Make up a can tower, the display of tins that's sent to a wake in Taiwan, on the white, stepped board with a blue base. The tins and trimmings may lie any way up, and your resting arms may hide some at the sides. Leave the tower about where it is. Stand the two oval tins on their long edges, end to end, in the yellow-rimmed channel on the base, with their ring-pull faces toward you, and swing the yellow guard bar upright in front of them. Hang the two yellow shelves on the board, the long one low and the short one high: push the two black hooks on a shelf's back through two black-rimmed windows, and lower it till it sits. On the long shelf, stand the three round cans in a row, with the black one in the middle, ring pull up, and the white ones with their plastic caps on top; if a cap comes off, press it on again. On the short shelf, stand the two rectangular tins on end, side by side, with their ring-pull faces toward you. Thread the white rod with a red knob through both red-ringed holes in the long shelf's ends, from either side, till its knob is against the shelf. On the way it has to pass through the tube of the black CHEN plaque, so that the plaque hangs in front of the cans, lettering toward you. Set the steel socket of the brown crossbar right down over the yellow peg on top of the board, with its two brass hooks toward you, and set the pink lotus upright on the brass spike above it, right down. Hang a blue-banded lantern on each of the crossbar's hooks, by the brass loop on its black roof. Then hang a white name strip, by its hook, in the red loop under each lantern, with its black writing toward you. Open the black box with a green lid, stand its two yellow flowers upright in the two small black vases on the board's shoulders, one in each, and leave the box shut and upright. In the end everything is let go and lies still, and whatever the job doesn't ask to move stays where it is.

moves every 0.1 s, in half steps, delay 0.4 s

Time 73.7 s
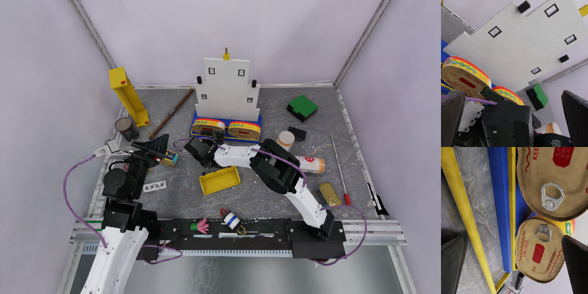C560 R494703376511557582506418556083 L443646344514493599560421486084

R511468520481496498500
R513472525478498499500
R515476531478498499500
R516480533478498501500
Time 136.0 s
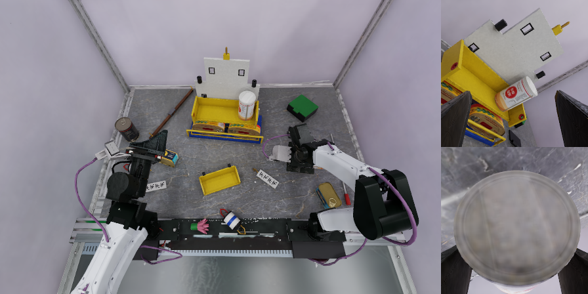C560 R584700348521592534513463592066 L445641346511479597551417476072

R502496505
hold
hold
hold
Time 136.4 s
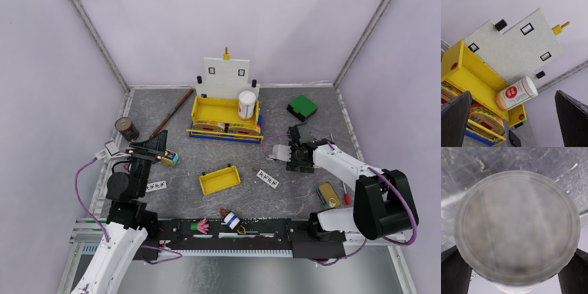C560 R583699349521592535513462592066 L445641346511479597551417476072

R474486510509508513490
R443472518519518526490
R411454517524524539490
R386442510524524548490
R363426507524524559490
R349418504522522567490
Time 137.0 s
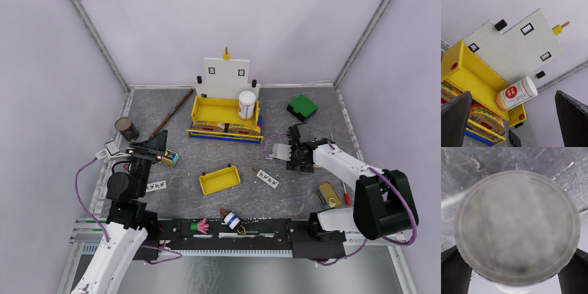C560 R583698350520591536515461591066 L445641346511479597551417476072

R335412511521520571490
R328410517520516573490
R320402529521512575490
R315398542522508578490
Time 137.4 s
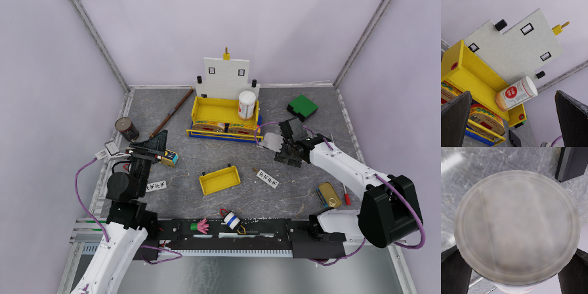C560 R567688353508587548531452582066 L445641346511479597551418476072

R312398553520506577490
R307396564520504577490
R305392572522500578490
R303388578524498579490
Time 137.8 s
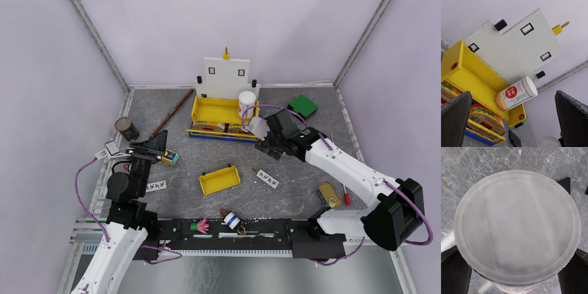C560 R544673356486579560551454573066 L445641346511479597551418476072

R306386586525496581490
R305382592527496582490
R309382598529494587490
R313378600531492591490
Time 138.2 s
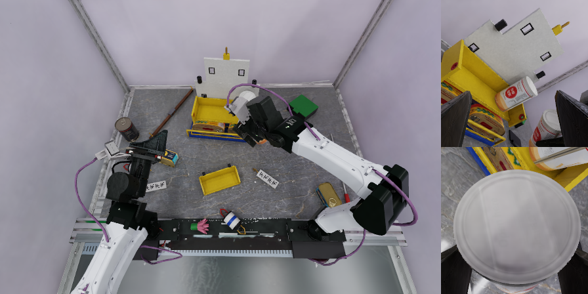C560 R520660365468567567565464567066 L445641346511479597551418476072

R331386602531490591490
R348388603534490590490
R378418590532488576490
R401442578529488561490
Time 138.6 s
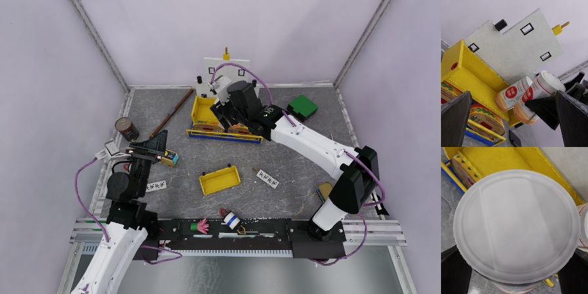C560 R497651378455550574576479561066 L445641346511479597551418476072

R434484558525486537490
R459516552524484520490
R479518541518488513490
R491516535514492508490
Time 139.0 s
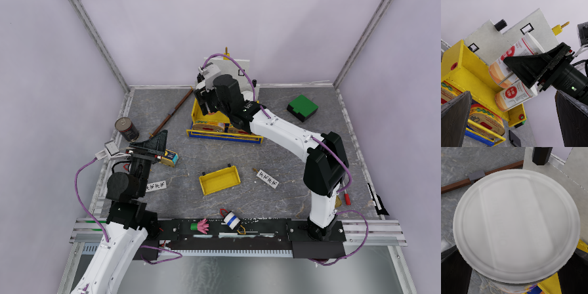C560 R478650392445532577581496559066 L445641346511479597551418476072

R492498523513492510490
R487484514514490513490
R483472508516488514490
R481470507516488514490
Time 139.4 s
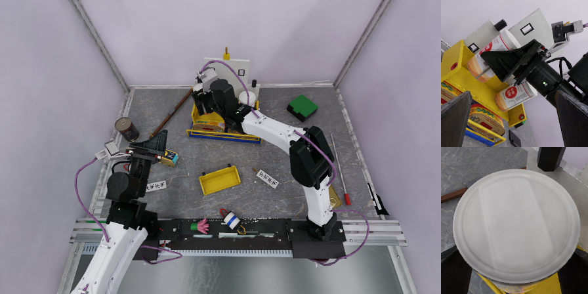C560 R475659399444530578581498559066 L445641346511479597551418476072

R480468506516488514490
R480470506515488515490
R481470507515490515490
R484468506514492513490
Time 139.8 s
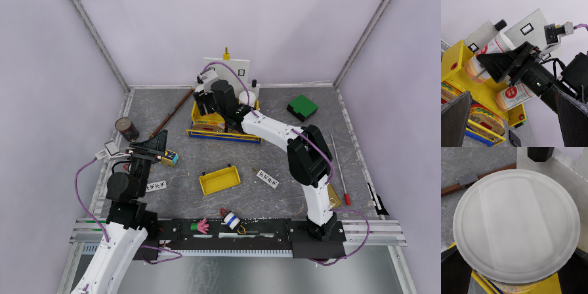C560 R476662401446531578581497558066 L445641346511479597551418476072

R484466506514494513490
R486466507512496512490
R490470507511498509490
R496482505506500505490
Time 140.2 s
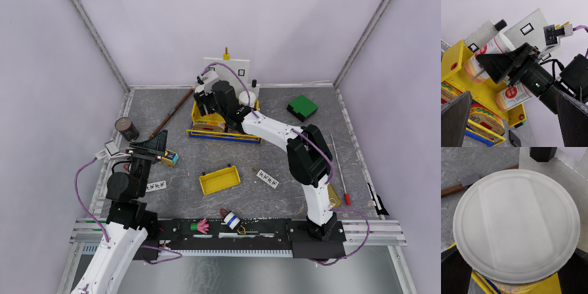C560 R476662401443530577580497560066 L445641346511479597551418476072

R498492504
hold
hold
hold
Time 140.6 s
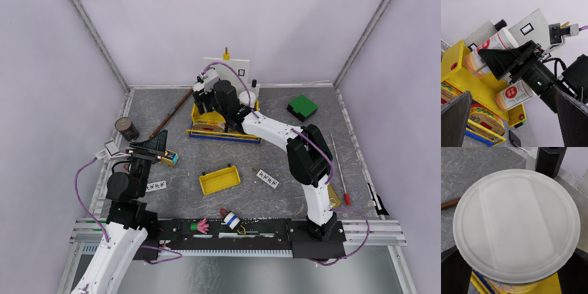C560 R474659401440523577578498562066 L445641346511479597551418476072

hold
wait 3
R500508500501500503490
R498514504505502504490
R500528504505502504490
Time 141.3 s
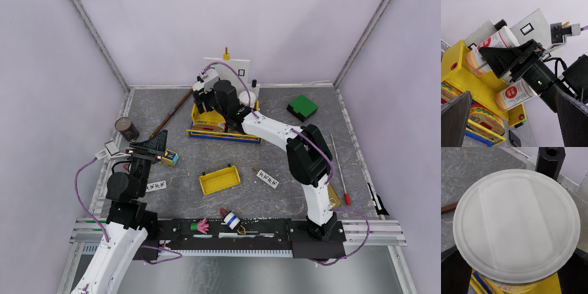C560 R473658402440522577578498562066 L445641346511479597551418476072

R502540505
R501540512
R499530517504500502490
R502528516
R506530511501500503490
R507516508
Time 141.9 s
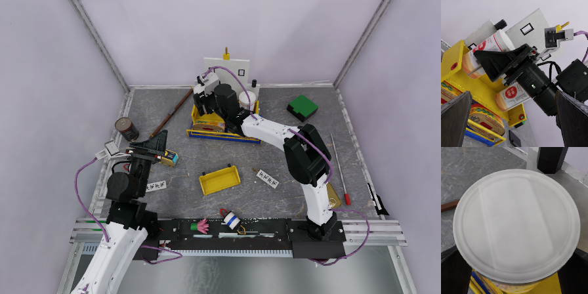C560 R473663402440521577578498562066 L445641346511479597551418476072

R505508504
hold
R500494500
R500496500
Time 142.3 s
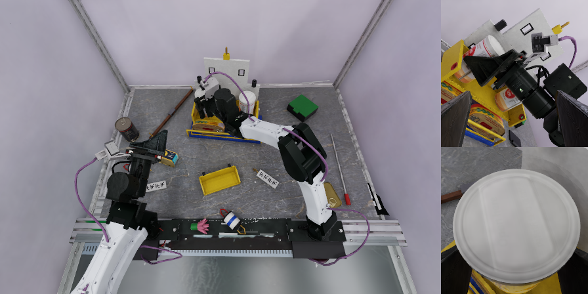C560 R474669404440522577579497561066 L445641346511479597551418476072

hold
hold
hold
hold
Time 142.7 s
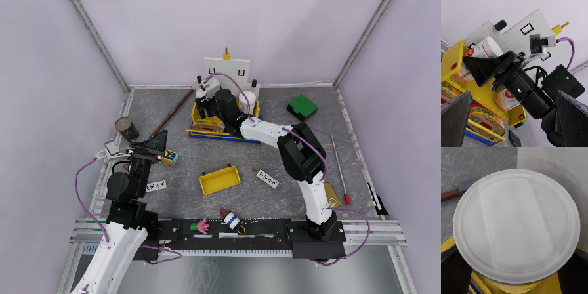C560 R474670404441522577579497561066 L445641346511479597551418476072

hold
hold
hold
hold
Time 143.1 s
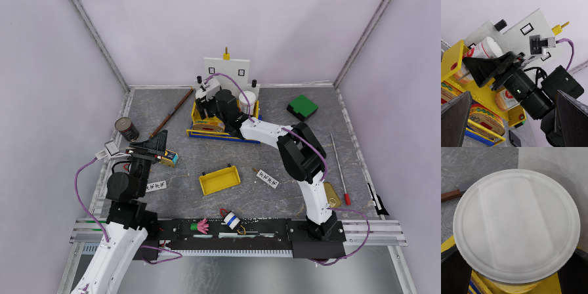C560 R474670404440521577579498562066 L445641346511479597551418476072

R499496497500500500514 L503500499501502503512
R499496497500500500510 L505500498501504503512
R505482485502502501510 L502510505501506518509
R517488468499502497500 L498522514501506531500
R530494448493502497500 L478540525499504546500
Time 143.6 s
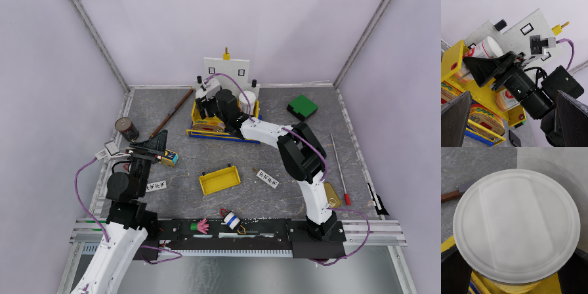C560 R474670404440521577579498562066 L445641346511479597551418476073

R540498435493502497500 L465550528498502554500
R553494425491508511500 L448558527499502561500
R563496419487514525500 L438564525501504566500
R576500414484518536500 L416576526499502570500
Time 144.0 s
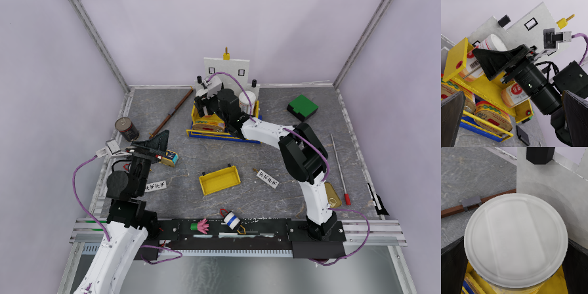C560 R475664404439513578579498562076 L444643347514481597557422477083

R583496412484520545500 L403590526496502573500
R599496417485520548500 L395592523494502567500
R609498419485520548500 L396586521495502566500
R617500425483520547500 L400572518497502560500
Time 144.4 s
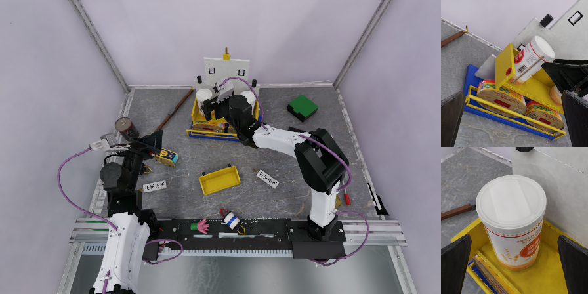C560 R484658394441507580580506559076 L432651353512490599578439484083

R621506427482520545500 L401560519500502559500
R625512436478522543500 L401554519501502555500
R625522438476520539500 L397548524501502555500
R620540442470518533500 L397552528499502552500
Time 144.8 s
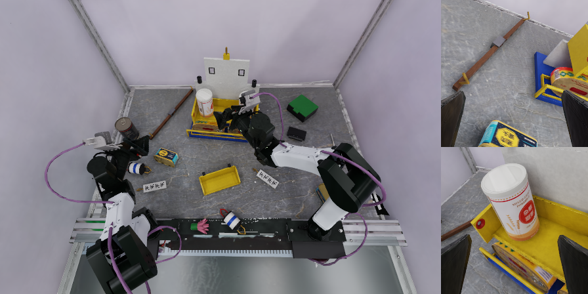C560 R498653379446493584580528553076 L412668358508505600591460495083

R616558447465518528500 L401558530495500550500
R608568450463516525500 L413558538493498545500
R599580455458514521500 L423558540490496542500
R590588457455510517500 L443546544493494534500
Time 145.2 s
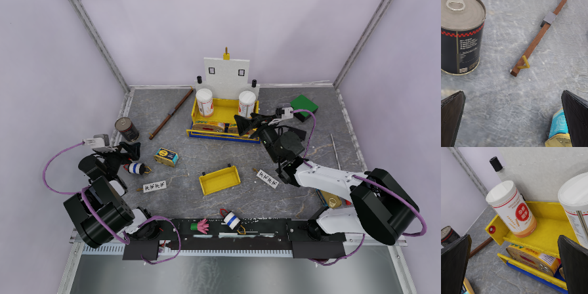C560 R517645367457481588573549547076 L396683361505515599597477499083

R582592458453506516500 L457538547494494528500
R574596463453504516500 L487528544496498514500
R566600466451504515500 L505522542497502501500
R552600477452502514500 L508510526
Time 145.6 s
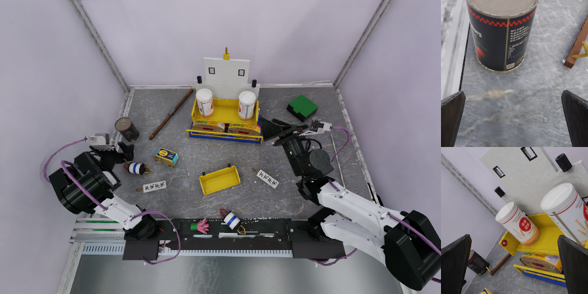C560 R536638357469472591563565542076 L383695367502523597600493500083

R542598484451502511500 L503504512
R534592498457504503500
R529580504467506496500 L499496502
R513580515467502492500 L499496502
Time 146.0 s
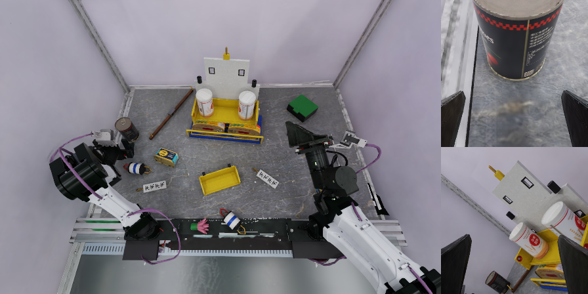C560 R552632347480464591552575541076 L381700374502526597600499498083

R498586523465500491500
R487592529461496489500
R485590528463496490500
R487588529463496490500 L504500500
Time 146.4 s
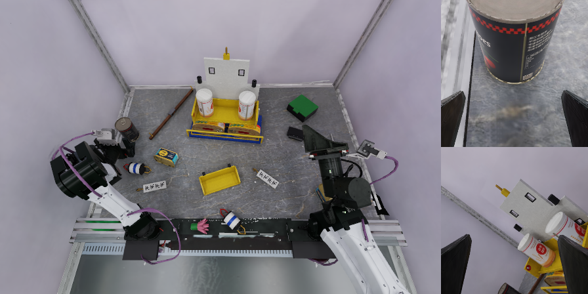C560 R561629342488461591547579540076 L381701375502526596600500498083

R488588527463498490500 L503502497
R488584527465498491500 L503502497
R492574523469498491500 L503504497
R495558515476500494500 L502504496
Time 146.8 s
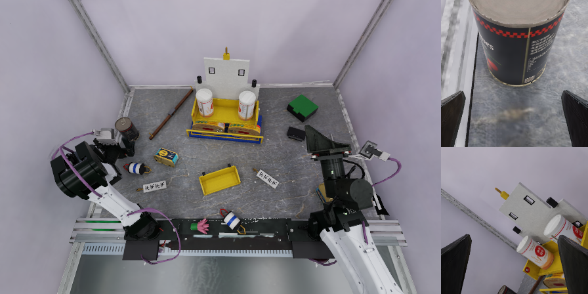C560 R562629341488461591547579540076 L381700375501525597600500499083

R496540509485500495500 L503504497
R498524504490500498500 L503504497
R501510503 L503504497
L503504497
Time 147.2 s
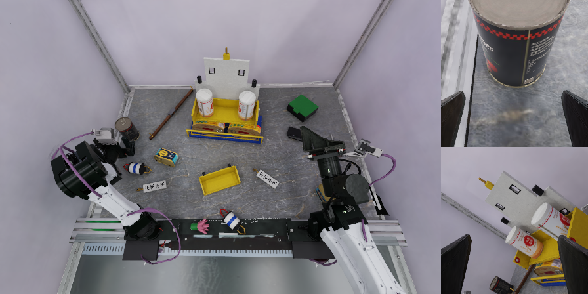C560 R561636344486471595549581532076 L381700375501525597600499500083

R503496499 L503502497
R503494499
R503492499
R503492499
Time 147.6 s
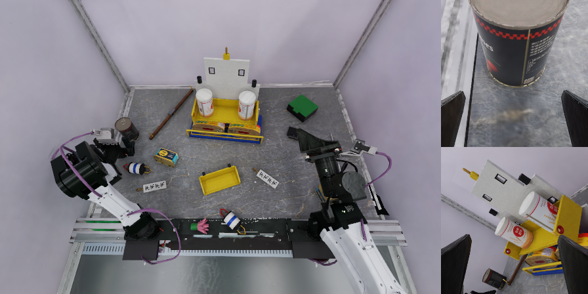C560 R560641345485478596550582527076 L381700375501525597600499500083

R503492499
R503492499
R501492498
R501492498
R501492498
R501494498 L501508518497502501500
R501494498 L504514535493504501500
R499494497 L501516557496502500500
R501494498 L491514573498498499500
R501494498 L487518573
R500494500 L489520569498496499500
